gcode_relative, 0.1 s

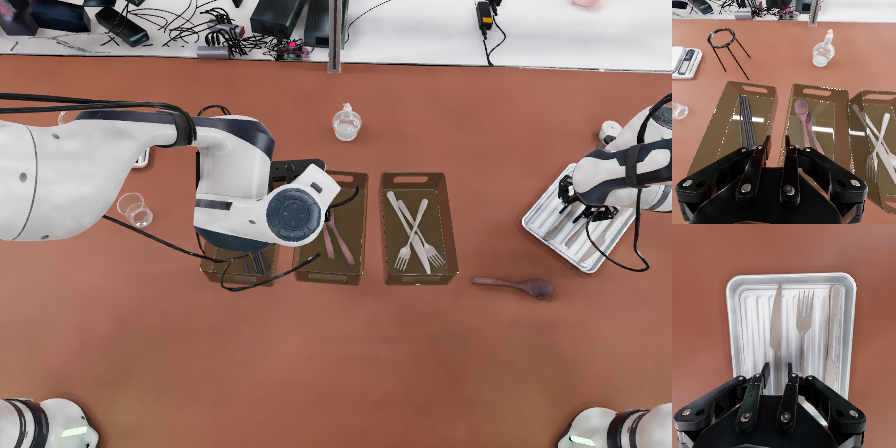R 507 -573 21, 0 -1 -100, -69 -72 1, 33. L 415 81 148, 46 9 -88, 12 -99 -4, 27. Camera -5 5 961, 45 -1 -89, 1 -100 2

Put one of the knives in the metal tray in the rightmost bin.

T1 G91 G1 X-0.3 Y0.0 Z-0.4 A0.3 B0.1 C-0.1 S0.3
T2 G91 G1 X0.1 Y10.9 Z4.6 A0.1 B1.2 C-0.7 S27.1
